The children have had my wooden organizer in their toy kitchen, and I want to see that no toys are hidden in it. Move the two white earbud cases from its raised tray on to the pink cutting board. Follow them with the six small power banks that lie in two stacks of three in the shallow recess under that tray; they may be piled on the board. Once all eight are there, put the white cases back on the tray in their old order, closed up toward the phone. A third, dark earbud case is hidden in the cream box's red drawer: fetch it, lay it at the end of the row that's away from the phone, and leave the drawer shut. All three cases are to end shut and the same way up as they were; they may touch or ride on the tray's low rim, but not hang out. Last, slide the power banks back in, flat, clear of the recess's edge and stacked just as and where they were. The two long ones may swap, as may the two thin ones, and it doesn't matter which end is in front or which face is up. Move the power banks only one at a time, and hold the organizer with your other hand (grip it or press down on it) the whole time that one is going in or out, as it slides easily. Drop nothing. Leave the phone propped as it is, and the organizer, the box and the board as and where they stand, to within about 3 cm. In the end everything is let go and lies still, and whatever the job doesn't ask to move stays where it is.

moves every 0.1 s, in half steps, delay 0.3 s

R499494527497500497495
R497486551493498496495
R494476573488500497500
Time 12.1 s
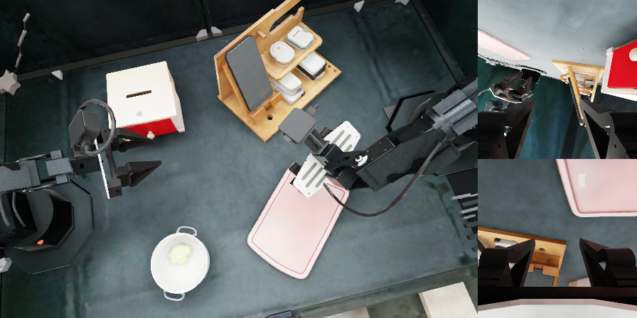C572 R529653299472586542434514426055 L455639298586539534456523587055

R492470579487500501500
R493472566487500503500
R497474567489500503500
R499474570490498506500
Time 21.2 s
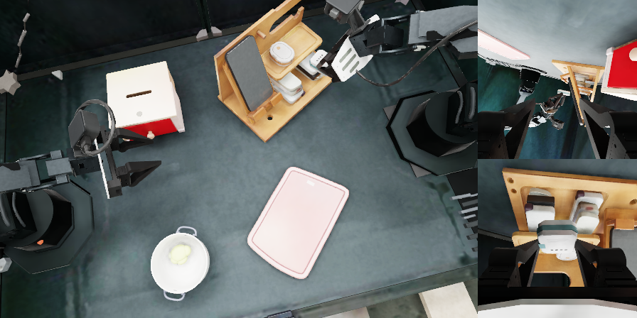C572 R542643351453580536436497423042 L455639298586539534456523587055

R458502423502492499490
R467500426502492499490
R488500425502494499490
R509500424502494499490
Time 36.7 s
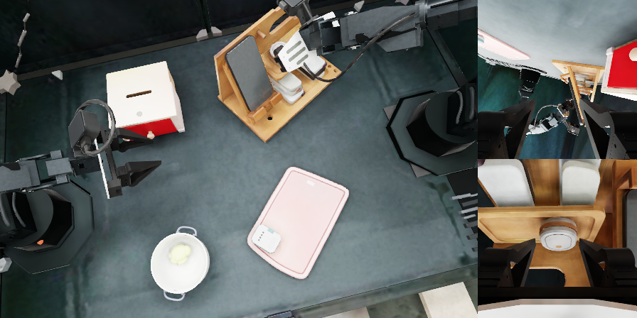C572 R521647361460579545425500434054 L455639298586539534456523587055

R494510507
R496508507
R497504503
hold
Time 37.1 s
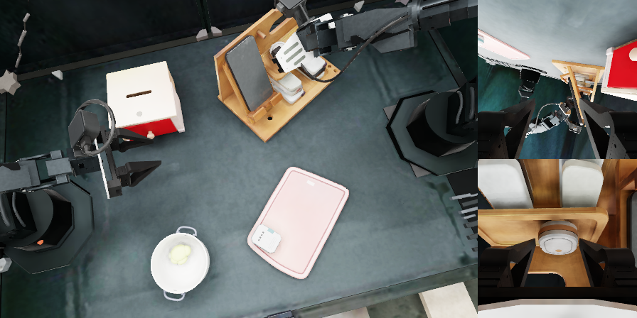C572 R520649362460579545425500434054 L455639298586539534456523587055

hold
hold
hold
R502502499
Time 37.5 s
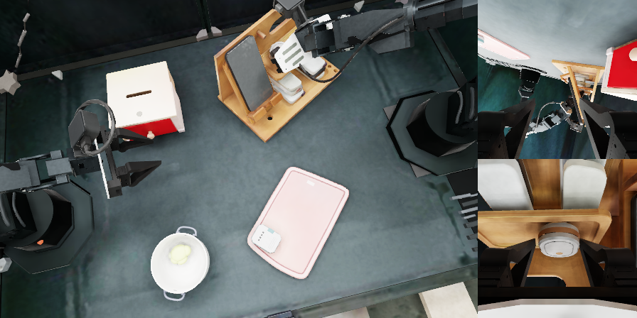C572 R520650362460579546425500434054 L455639298586539534456523587055

R504506499500500498500
R509512498
R513516497
R511514497
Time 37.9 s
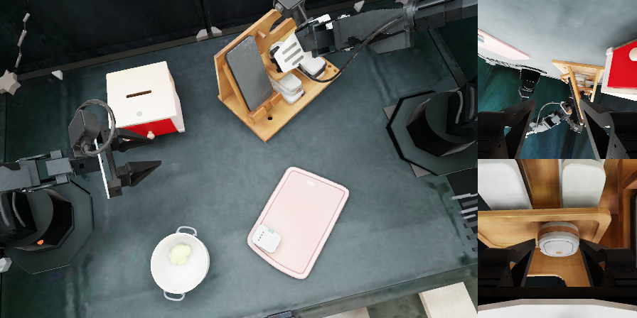C572 R520650362459579546425499434054 L455639298586539534456523587055

R511514497
R509516496
R509518496
R509518496
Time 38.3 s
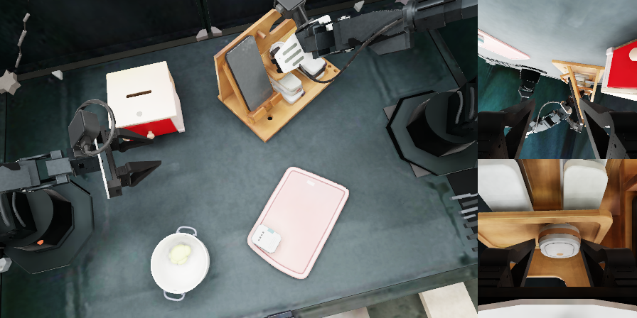C572 R520650363459579546425500434054 L455639298586539534456523587055

R509518496
R509518496
R509518496
R511520497
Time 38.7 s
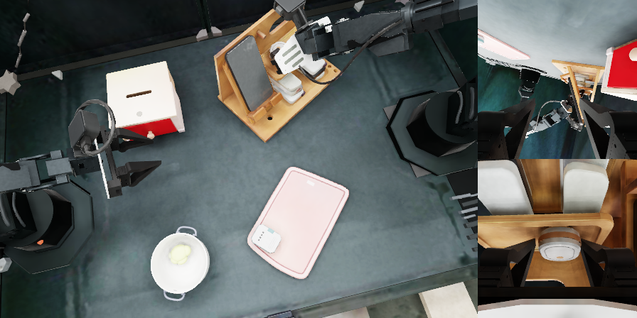C572 R520651363459579546425500434054 L455639298586539534456523587055

R512520495
R500500500500500500500
hold
hold
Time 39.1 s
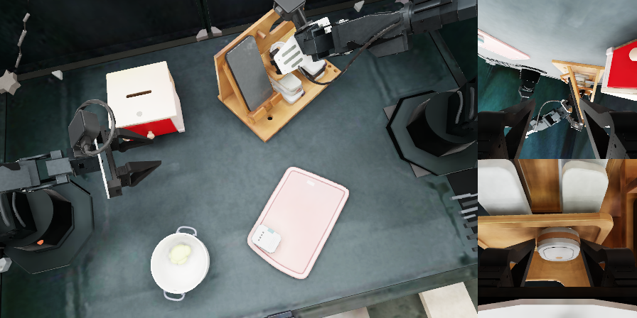C572 R519652363458578546425499434054 L455639298586539534456523587055

hold
R500502500500500500482
R500500500500500500482
R500502500500500500490
R500502500500500500491
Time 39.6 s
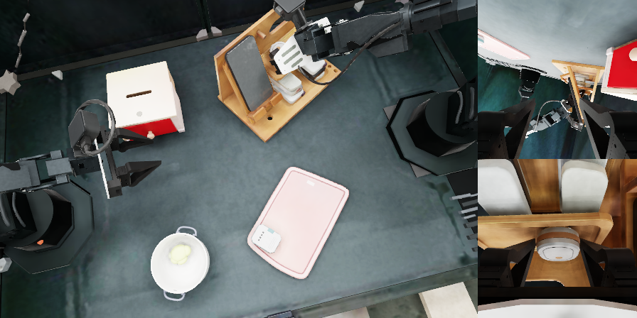C572 R519652363458578546425499434051 L455639298586539534456523587055

R502502500500500500491
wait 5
R499472496
R498444493501500504490
R510442469501498504490
R521452443
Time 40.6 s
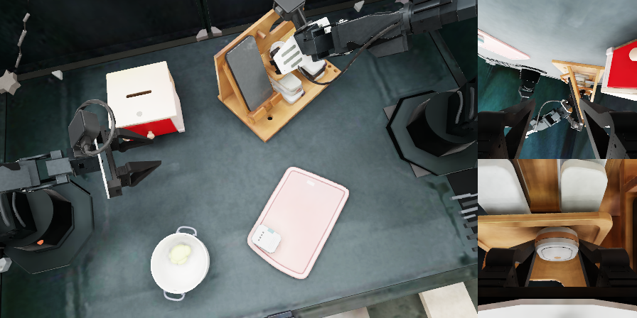C572 R519652363458578546425499434047 L455639298586539534456523587055

R521472441500494500490
R525488434500494498490
R528496429500494498490
R528496424500492500490
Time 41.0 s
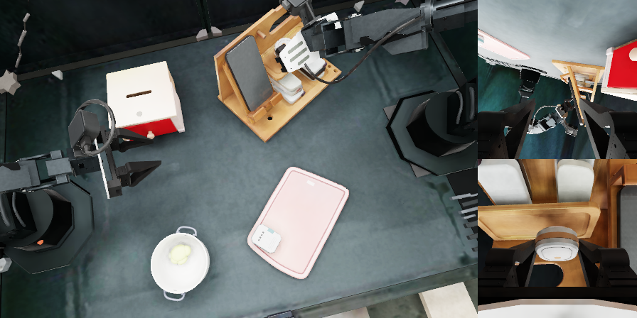C572 R522644358457578546425498434047 L455639298586539534456523587055

R528496423500492500490
R530496423500492500490
R529498427502492499490
R529498427502492499490
